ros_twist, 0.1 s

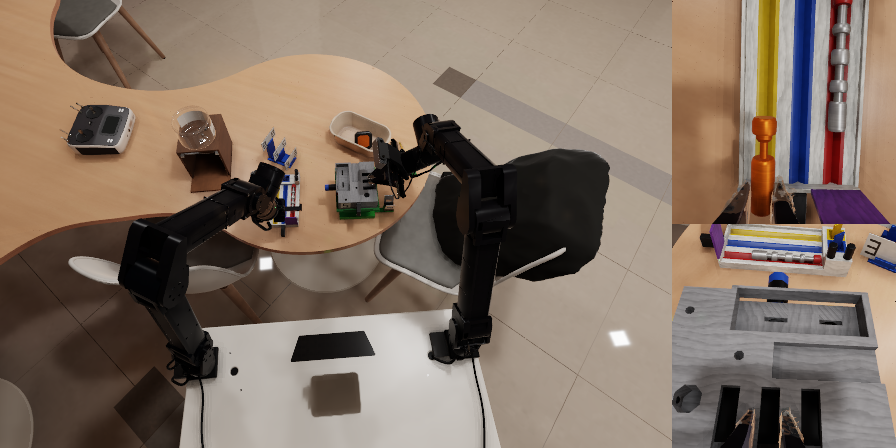R 422 -137 105, 3 80 -60, 100 -4 0, 14. L 363 137 58, 38 -3 -93, -6 -100 1, 11. Camera -139 -7 927, 47 -2 -88, -7 -100 -1

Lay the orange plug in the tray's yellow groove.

right_twist: {linear: {x: 0.000, y: 0.000, z: 0.000}, angular: {x: 0.00, y: 0.00, z: 0.00}}
right_gripper: {position: 0.014}
left_twist: {linear: {x: 0.001, y: -0.003, z: -0.005}, angular: {x: 0.00, y: 0.00, z: 0.00}}
left_gripper: {position: 0.007}
